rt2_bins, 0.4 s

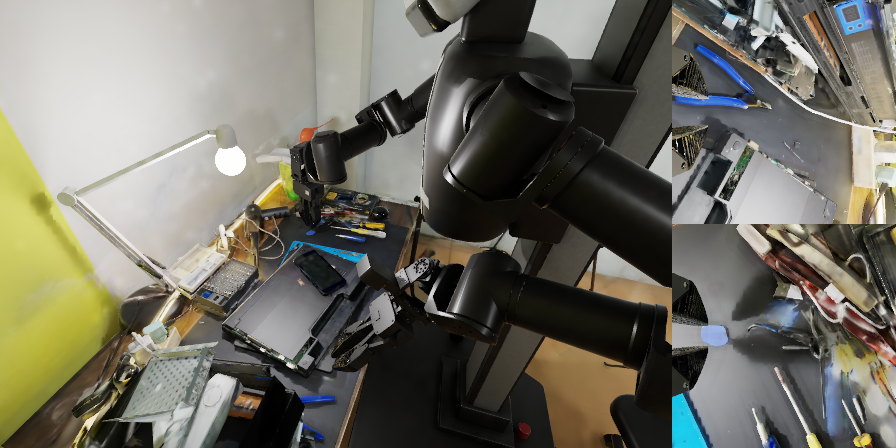R 418 -164 39, 0 -1 -100, -90 44 0, 17. L 190 303 100, 63 35 -69, 36 -92 -14, 22. Camera 85 662 717, 23 -76 -61, -96 -29 0

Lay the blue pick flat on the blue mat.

0 127 127 123 128 128 128 162 128 128 128 128 128 128 192
